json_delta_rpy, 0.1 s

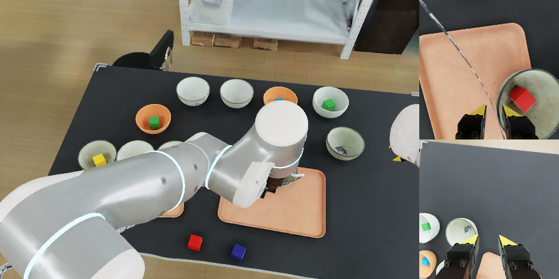R 648 -433 177, 25 6 -97, -93 -25 -26, 25. L 572 -133 68, 21 -5 -98, 94 -25 21, 25. Camera 89 -15 940, 57 7 -82, 13 -99 0

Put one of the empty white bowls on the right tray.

{"right": {"grip": 0.29}, "left": {"position": {"x": 7.0, "y": 9.4, "z": 9.5}}}
